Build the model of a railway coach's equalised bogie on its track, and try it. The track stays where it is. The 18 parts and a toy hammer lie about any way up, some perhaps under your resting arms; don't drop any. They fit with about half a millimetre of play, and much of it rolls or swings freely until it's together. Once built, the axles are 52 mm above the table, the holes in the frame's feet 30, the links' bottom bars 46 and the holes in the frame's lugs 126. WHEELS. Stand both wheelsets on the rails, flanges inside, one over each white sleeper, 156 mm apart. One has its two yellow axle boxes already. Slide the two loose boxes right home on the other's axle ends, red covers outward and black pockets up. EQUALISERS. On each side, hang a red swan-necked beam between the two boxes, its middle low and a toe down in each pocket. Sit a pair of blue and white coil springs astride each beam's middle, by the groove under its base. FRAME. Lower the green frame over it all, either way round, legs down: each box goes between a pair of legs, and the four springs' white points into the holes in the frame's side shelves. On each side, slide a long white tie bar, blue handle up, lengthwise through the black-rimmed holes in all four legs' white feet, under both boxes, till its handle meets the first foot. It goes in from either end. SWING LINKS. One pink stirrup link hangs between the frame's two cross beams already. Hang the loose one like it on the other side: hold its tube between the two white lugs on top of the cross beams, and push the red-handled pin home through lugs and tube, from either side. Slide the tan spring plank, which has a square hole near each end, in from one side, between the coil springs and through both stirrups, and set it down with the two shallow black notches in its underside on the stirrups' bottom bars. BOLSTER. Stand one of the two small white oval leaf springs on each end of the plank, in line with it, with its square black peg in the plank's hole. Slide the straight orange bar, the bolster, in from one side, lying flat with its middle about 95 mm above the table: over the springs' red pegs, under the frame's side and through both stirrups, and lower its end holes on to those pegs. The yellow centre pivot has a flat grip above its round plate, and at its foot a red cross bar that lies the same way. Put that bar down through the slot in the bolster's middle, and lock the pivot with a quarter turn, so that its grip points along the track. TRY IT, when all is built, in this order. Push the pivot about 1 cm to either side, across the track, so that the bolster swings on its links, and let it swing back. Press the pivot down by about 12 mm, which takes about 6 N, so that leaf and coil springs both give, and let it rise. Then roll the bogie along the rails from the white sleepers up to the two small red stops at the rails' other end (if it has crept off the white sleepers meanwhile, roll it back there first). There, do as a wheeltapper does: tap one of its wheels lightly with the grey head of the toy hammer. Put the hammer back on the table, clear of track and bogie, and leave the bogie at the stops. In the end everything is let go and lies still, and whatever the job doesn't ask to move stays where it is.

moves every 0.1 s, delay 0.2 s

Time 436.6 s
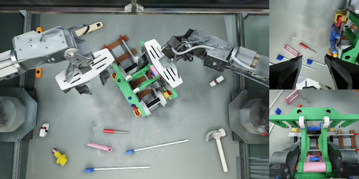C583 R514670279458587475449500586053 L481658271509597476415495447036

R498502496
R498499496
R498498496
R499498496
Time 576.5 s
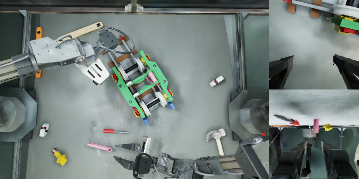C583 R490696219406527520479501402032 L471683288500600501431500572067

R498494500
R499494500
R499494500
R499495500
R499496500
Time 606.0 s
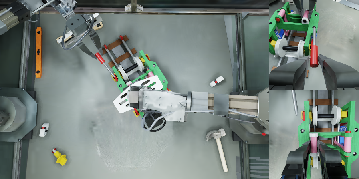C583 R506681274487597522586500551013 L480676300550553431581501559013

L515504500498504497490
L513502500498503498490
L512501498498503498490
L511501498498502498490
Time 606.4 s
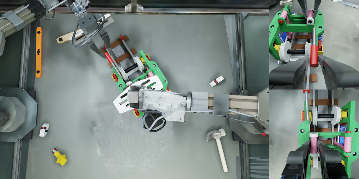C583 R506681274487597522586500551013 L485679301547551428584499554013

L510500497
L508499496
L508498494
L508498492
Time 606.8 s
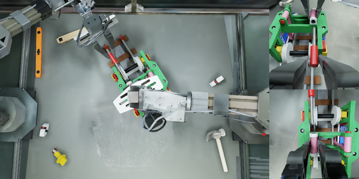C583 R506681274487597522586500551013 L488680300547550428584498554014

L506498494
L504497495
L502497497
L501497497
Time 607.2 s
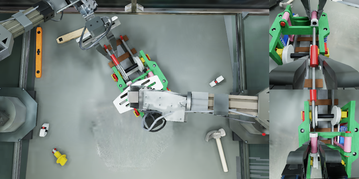C583 R506681274487597522586500551013 L489680299547550428585498553014

L501497496
L501497497
L501498497
L500499498
hold
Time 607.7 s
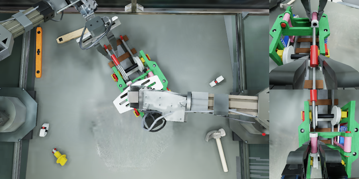C583 R506681274487597522586500551013 L490680299547549427585497553014

hold
hold
hold
hold
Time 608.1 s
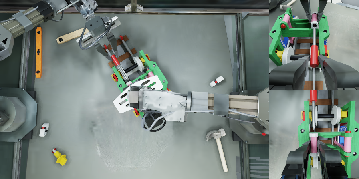C583 R506681274487597522586500551013 L490680299547549427585498553014

R500500500500499500508 L501501498500500501508
L503500497
L503500496
L502500496
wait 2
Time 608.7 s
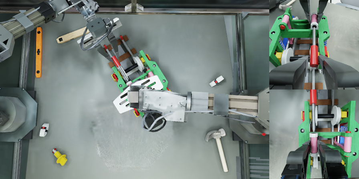C583 R506681274487597522586500551014 L491680297547549426585498553014

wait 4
L501499499
hold
hold
L501499499
hold
L501499498
L500499498
L501498498
hold
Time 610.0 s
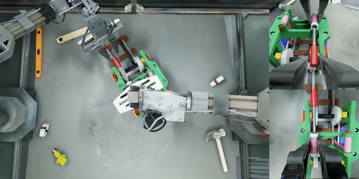C583 R506681274487597522586500551014 L491680297547549427585499553014

L501499499
L502499497
L503499496
L503499496
L503499496
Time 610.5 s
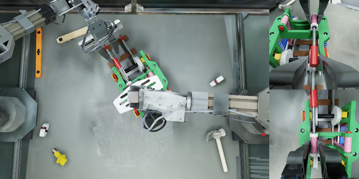C583 R506681274487597522586500551014 L491680296547549427585499553014

L503499496
L502500496
L503499496
L503499495
